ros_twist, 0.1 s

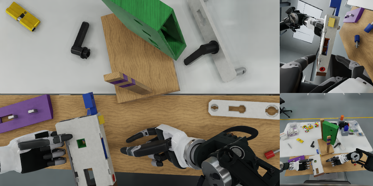R 249 12 139, -26 96 -7, 37 3 -93, 38, tips -3 107 205, -4 165 212, -13 120 143, -34 125 144, -52 130 146. L 255 135 141, 39 -92 -1, 15 7 -99, 26, tips 11 112 206, 12 159 211, 20 119 144, 41 125 145, 59 131 146. Camera 317 -162 859, 6 22 -97, 12 -97 -21

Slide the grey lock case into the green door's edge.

right_twist: {linear: {x: -0.037, y: 0.023, z: -0.011}, angular: {x: 0.19, y: 0.73, z: -0.32}}
right_gripper: {position: 0.045}
right_thumb: {thumb_x: 0.000, thumb_y: 0.000, thumb_z: 0.000}
right_index: {index_x: 0.000, index_y: 0.000, index_z: 0.000}
right_middle: {middle_x: 0.000, middle_y: 0.000, middle_z: 0.000}
right_ring: {ring_x: 0.000, ring_y: 0.000, ring_z: 0.000}
right_little: {little_x: 0.000, little_y: 0.000, little_z: 0.000}
left_twist: {linear: {x: 0.000, y: 0.000, z: 0.000}, angular: {x: 0.00, y: 0.00, z: 0.00}}
left_gripper: {position: 0.000}
left_thumb: {thumb_x: 0.000, thumb_y: 0.000, thumb_z: 0.000}
left_index: {index_x: 0.000, index_y: 0.000, index_z: 0.000}
left_middle: {middle_x: 0.000, middle_y: 0.000, middle_z: 0.000}
left_ring: {ring_x: 0.000, ring_y: 0.000, ring_z: 0.000}
left_little: {little_x: 0.000, little_y: 0.000, little_z: 0.000}
